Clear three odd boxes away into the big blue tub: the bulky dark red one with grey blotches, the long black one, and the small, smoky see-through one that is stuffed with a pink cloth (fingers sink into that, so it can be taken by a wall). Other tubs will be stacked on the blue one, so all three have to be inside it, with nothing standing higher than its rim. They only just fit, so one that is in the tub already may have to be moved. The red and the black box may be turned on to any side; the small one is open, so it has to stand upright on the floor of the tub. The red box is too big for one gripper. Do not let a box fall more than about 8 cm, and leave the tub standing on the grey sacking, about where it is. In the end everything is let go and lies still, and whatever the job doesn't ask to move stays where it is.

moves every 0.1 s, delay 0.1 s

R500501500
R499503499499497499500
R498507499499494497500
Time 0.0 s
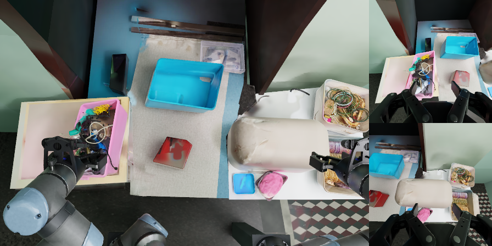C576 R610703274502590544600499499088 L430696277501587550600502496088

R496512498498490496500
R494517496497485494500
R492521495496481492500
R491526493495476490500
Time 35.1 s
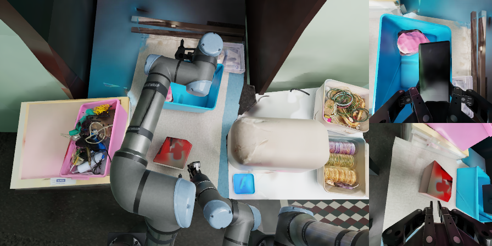C576 R507768269475583550500449586016 L512764370486598515511486598068

L499522501507500499490
L499522501508500499490
L499522501508500499490
L499522501508500499490
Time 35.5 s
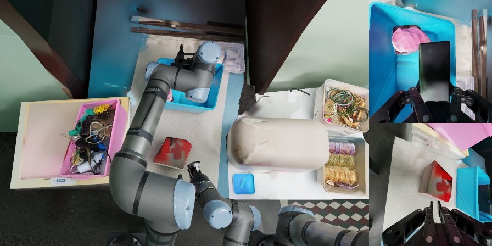C576 R507768269475583550500449586016 L512771370487597521511481598068

L499521501508500499490
L499517500506500500490
L499516500505500500490
L498515501504500500490
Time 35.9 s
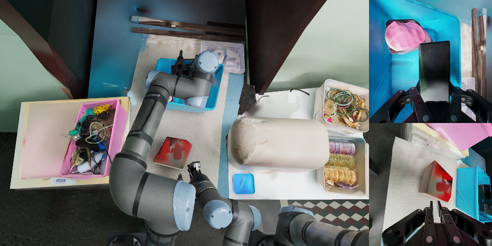C576 R507768269475583550500449586016 L512776370488596526510475596068

L498514501504500500490
L498515501503500500490
L498515501503500500490
L498515500
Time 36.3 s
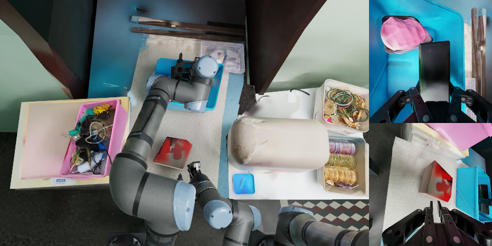C576 R507768269475583550500449586016 L512779371488595529510472595068

L498513500
L498512500502500500490
L498511501
L498510501
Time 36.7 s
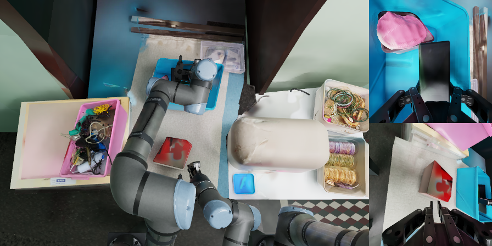C576 R507768269475583550500449586016 L512783371488594531510470595068

L498509501502500500490
L497508500
L497508500
L498507500
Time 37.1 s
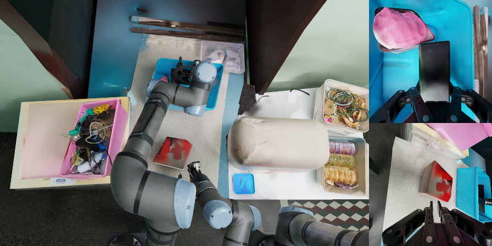C576 R507768269475583550500449586016 L511785371488594533510468594068

L498506500
L498506500
L498506500501500500490
L498506500
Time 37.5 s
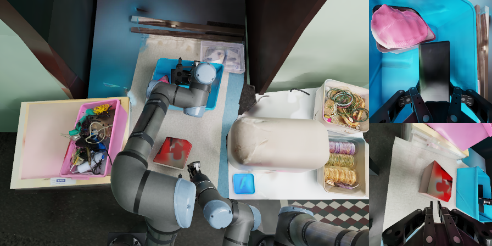C576 R507768269475583550500449586016 L511786371488594533510468594068

L498505500
L498505500
L498505500
L498505500501500500490
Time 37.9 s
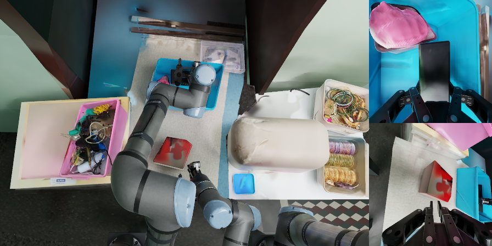C576 R507768269475583550500449586016 L511787371489593534510467594068

L498505501
L498505501
L498505500
L498504500
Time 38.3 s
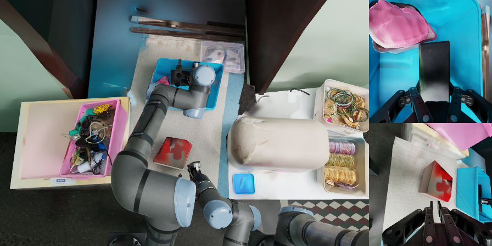C576 R507768269475583550500449586016 L511788371489593534510467594068

L498503500
L499502500
hold
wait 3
L499500500500500500514
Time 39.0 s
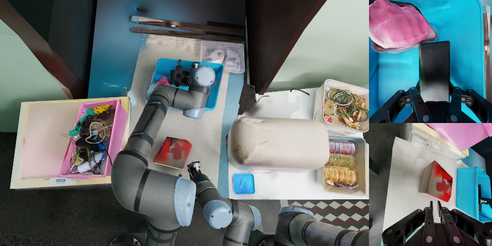C576 R507768269475583550500449586016 L511789371489593535510466594068

L499499500500500500509
L499499500500500500509
L500499500500500500509
L500498500500500500509
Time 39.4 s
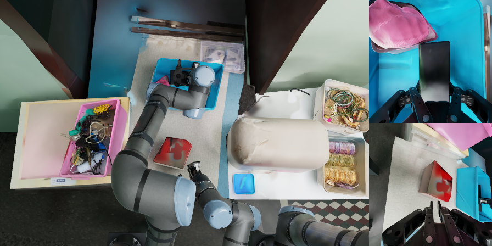C576 R507768269475583550500449586016 L510789371489593535510466594074

L500498500
L500483498498500499500
L500467497495500498500
L501453498491500496500
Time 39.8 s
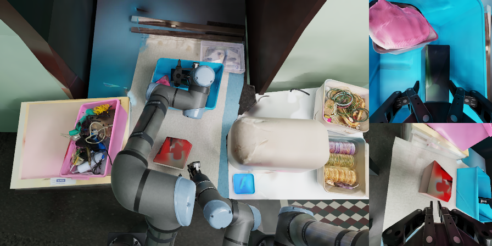C576 R507768269475583550500449586016 L510789371488593534510467594077

L501443500486500495500
L502434501481500494460
L502428502478500493460
L501442502482500494460
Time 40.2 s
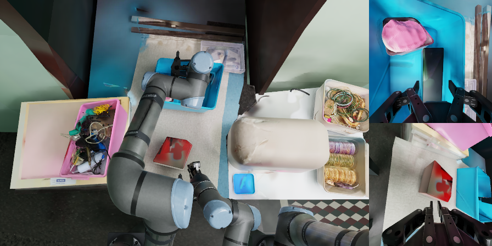C576 R507768269475583550500449586016 L511776371492597524509477597077

L501460501487500496490
L500477500492500497460
L500488500496500498460
L500494500498500499460
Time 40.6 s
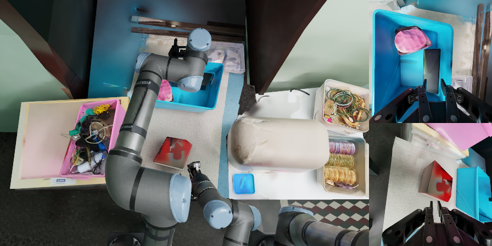C576 R507768269475583550500449586016 L511765372496599512508489599038

L500497500499500500464
L501499500500500500468
L501499500500500500480
L501500500500500500494
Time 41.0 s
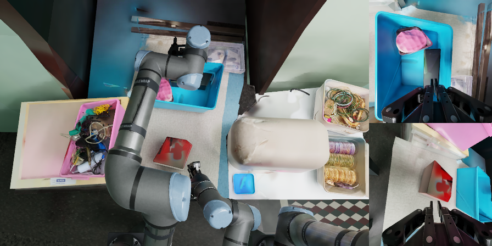C576 R507768269475583550500449586016 L511764372496599510508490599007

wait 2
L499499499500499500500
L496499498500496499500
L490497494500492498500
L482496490500487496500
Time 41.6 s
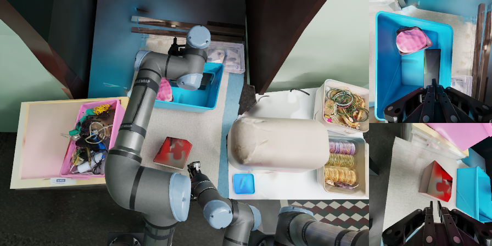C576 R507768269475583550500449586016 L511764372496599510508490599000

L474493486500481494500
L467491481500475493500
L460491475499470491500
L455490469499464490500
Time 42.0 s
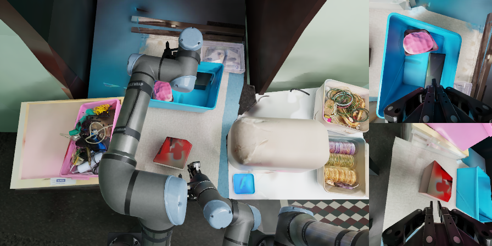C576 R507768269475583550500449586016 L506764369499600510496490599000

L451490463499460489500
L448491457498456488500
L447492450497452487500
L446494444497449486500
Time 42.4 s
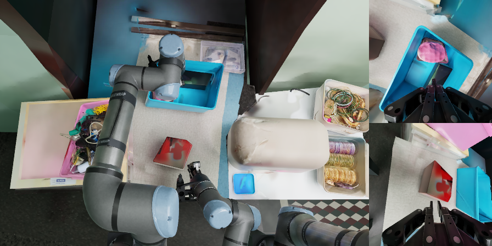C576 R507768269475583550500449586016 L494761360505599509461494592000

L447496438496447485500
L449499433495445485500
L453502429495444484500
L457504425494443484500
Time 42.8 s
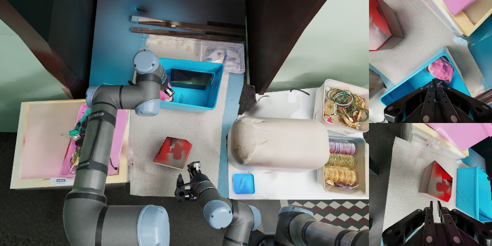C576 R507768269475583550500449586016 L482760348512599509430502571000

L462507422493443483500
L467510420493443483500
L472513420492444483500
L478515420492445483500
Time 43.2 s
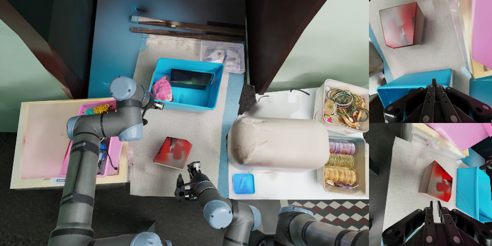C576 R507768269475583550500449586016 L471762328521597512405517525000

L483517422492447483500
L488519425492450483500
L492520430492452483500
L496521435492456484500
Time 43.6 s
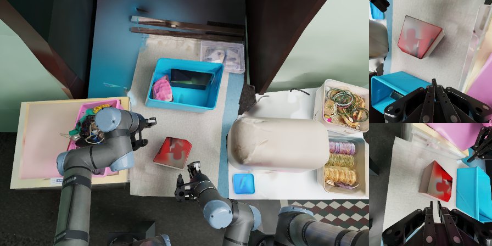C576 R507768269475583550500449586016 L466766309528595517407531481000

L499521441492459485500
L502520447493464486500
L503519454494468488500
L504516461495473490500
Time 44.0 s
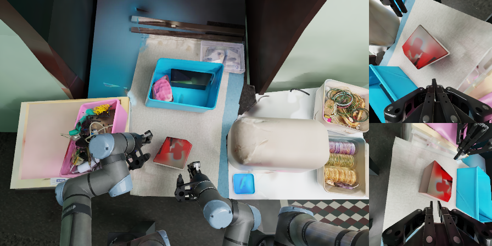C576 R507768269475583550500449586016 L466771295533592521424540449000

L504513469496479492500
L503509478497485494500
L502506486498491496500
L501503492499495497500
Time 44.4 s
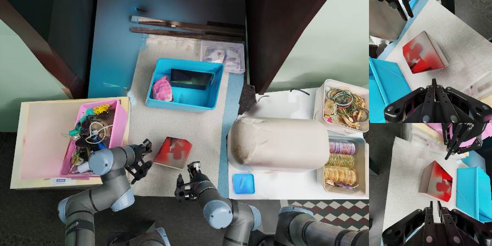C576 R507768269475583550500449586016 L467774287536590524438542434000

L501502496500497499500
hold
hold
hold
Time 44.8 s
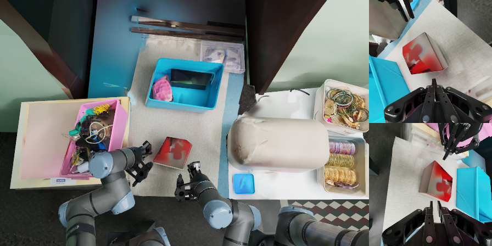C576 R507768269475583550500449586016 L467775285536590525441543432000

hold
hold
hold
hold
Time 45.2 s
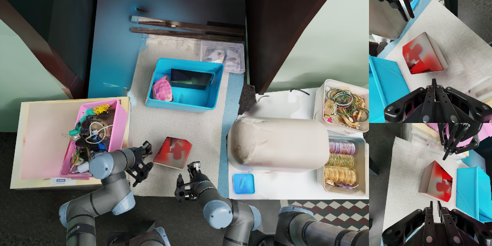C576 R507768269475583550500449586016 L467775285536590526441543431000

hold
R500506500500500500485 L500503500
R500512501500500500485 L500507500
R499518501500500501485 L501511500
R499522501 L501514500
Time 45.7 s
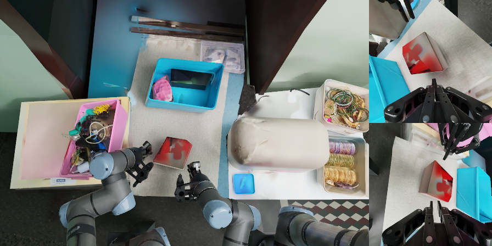C576 R507769269475583550500449586016 L467775285536590526441543431000

R499524501500500500495 L501515499
R499525501 L501516499
R499525501 L501515499
R500524501 L502515499
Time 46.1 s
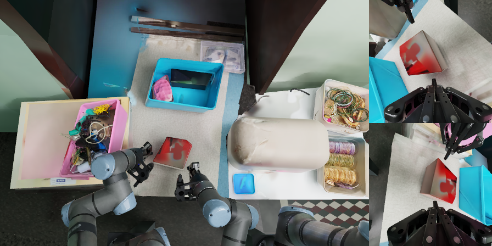C576 R507775269475583550500449586000 L467779285536590526441543432000

R500521501 L502513499
R500519501 L502512500
R500517501 L501511500
R500516501 L501510500
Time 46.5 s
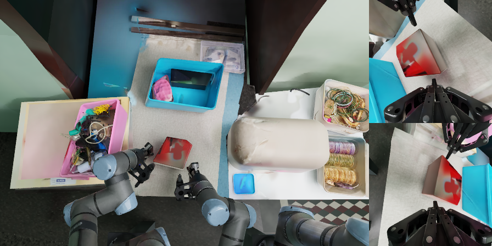C576 R507780269475583550500449586000 L468782285536590526441543432000

R499515501 L501510499
R499514500 L501509499
R499513500 L501508499
R500512500 L501508500
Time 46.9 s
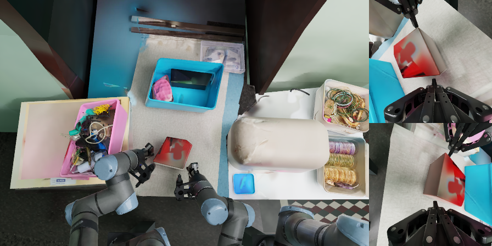C576 R506784270475583550500449586000 L468784285536590526441543432000

R500511500 L501507500
R500509500 L501506500
R500508500 L501506500
R500508501 L500505499
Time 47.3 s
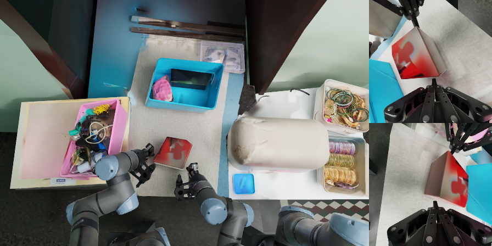C576 R506786270475583550500449586000 L468786285536590526441543432000

R500507501 L500505499
R500507501 L500504499
R500506500 L500504500
R499504501 L501503500
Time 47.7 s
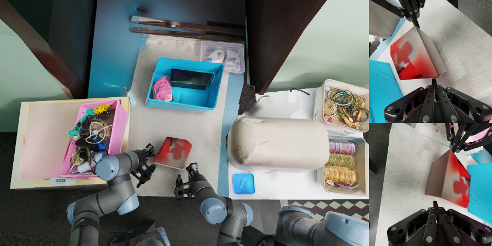C576 R506788270475583550500449586000 L468787285536590526441543432000

R498503501 L502503500
R498502501 L503502499
R497502501 L503502499
R496501502 L503502498
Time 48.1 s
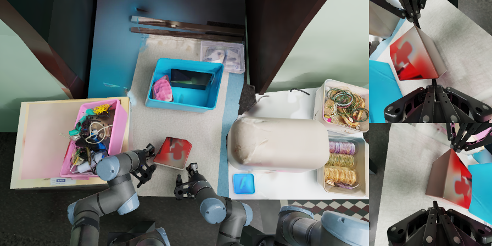C576 R506789270475583550500449586000 L469787285536590526441543432000

R496501502 L503502498
R496501502 L503502498
R496501502 L504502498
R496501502 L504501499
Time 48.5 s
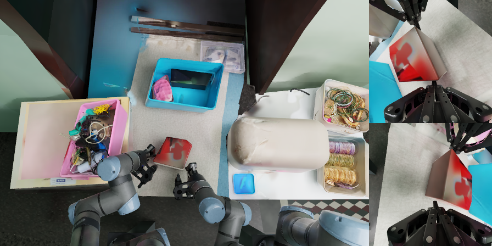C576 R505789270475583550500449586000 L469787284536590526441543432000

R496500502 L504501499
R497500502 L503501499
R497500501 L502501499
R498499501 L502501499
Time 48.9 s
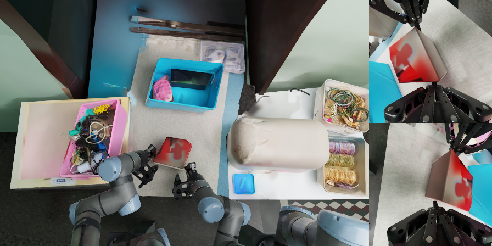C576 R505789270476583550500449586000 L470787284535590526441543432000

R498499501 L502501499
R498499500 L502501499
R498499500 L502501499
R498499500 L502501499
R498499500 L502501499
R500487501492500502500 L504491498492500500500
R501476501485500503500 L506482498485499502500
R503468502477499505500 L508476499477499503500
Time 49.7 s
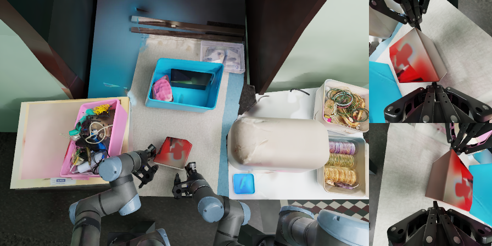C576 R505789270476584548500450587000 L470787284535590524441542431000

R505464503473499506500 L509474500472499504500
R506464505470499507500 L510475501469499505500
R507465507468499507500 L511477502467499505500
R507468508468499507500 L511480503467500505500
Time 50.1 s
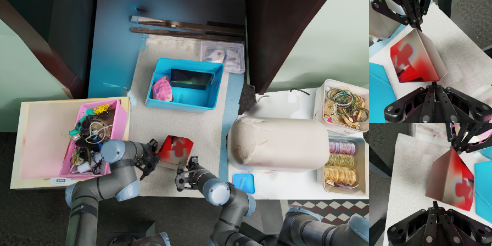C576 R506782271473592529500470595000 L471781284532595505441524423000

R507470510469500507500 L511483504468500505500
R505475509475500506500 L510487504474500504500
R505478510475500506500 L509489504474500504500
R506480512475500506500 L510490505474499504500
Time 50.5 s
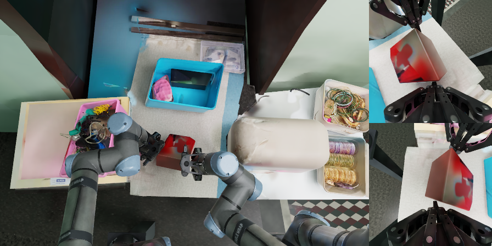C576 R508776273468595505501495600000 L473777285528594481441502419000

R504483511479499505500 L508492504478499503500
R505484512477499505500 L509493506476499503500
R506485514475499505500 L509493507474499503500
R504488511480499504500 L508495505479500503500
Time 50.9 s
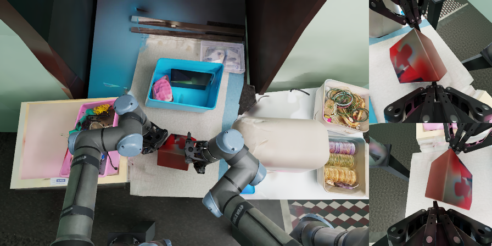C576 R510773275465593486501515599000 L475775287525590463442484420000

R505489513478500505500 L509496506477500503500
R506490514476500505500 L509497507475500504500
R507493517473500505500 L509500509472499504500
R508495518470500506500 L510503510469499504500
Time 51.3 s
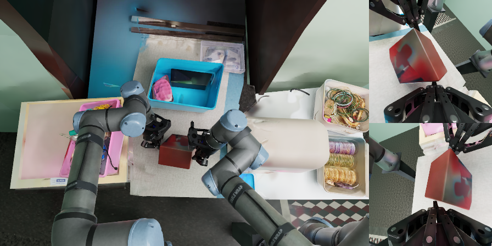C576 R512770278462587469499533594000 L477774288523582447443467425000

R508500519473499505500 L509507511472498503500
R507504520476499504500 L509511511475498502500
R505505516483499503500 L507510509482498502500
R504505518492498501500 L506510511491496500500
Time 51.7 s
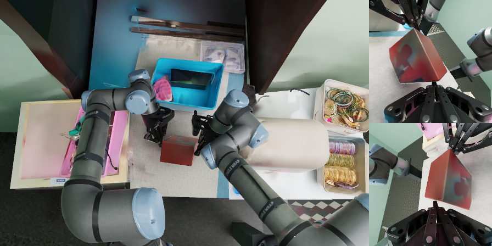C576 R514770281460578451498552585000 L478775291521569431444451433000

R503505519499497500500 L505508513498494498500
R502504518503497499500 L504507513502494498500
R502506520507495499500 L504508514505492497500
R503508520509494498500 L504510514507490496500
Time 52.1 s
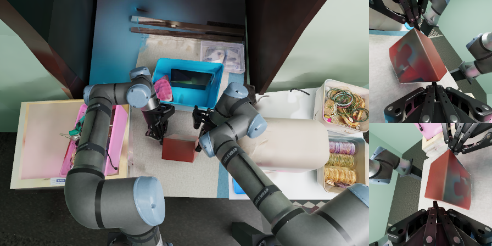C576 R515771285460574446496558582000 L479777293523564427447446435000

R503508518509495498500 L504510512507490496500
R504510518513494497500 L503511511511489496500
R504511518517493497500 L502512511515487496500
R503510514522492496500 L501510508521487496500
